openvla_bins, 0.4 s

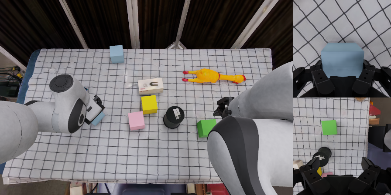R 223 97 528, -2 38 93, -2 93 -38, 85. L -257 78 811, -1 37 93, -62 72 -30, 65. Camera 838, 1 -37 -93

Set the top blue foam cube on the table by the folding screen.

128 128 128 128 128 128 255 128 127 128 128 128 128 91
